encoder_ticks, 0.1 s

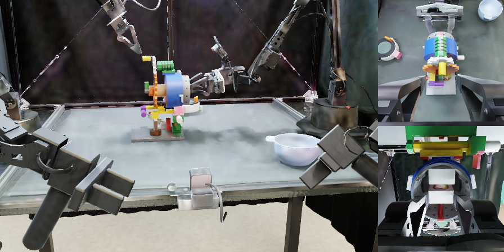R joints -18 9 52 -23 -57 12, 68 -22 148, -2 99 -11, -100 -2 1, 36. L joints 15 -23 23 -11 56 18, 65 123 262, 0 -58 -81, -100 -1 0, 44. Camera -1022 106 369, 95 -11 -30, -12 -99 0
1845,2152,2639,1790,1398,2181,36,2222,1783,2309,1925,2687,2248,44

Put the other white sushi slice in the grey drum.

1846,2158,2639,1792,1393,2179,48,2222,1783,2309,1925,2687,2248,44
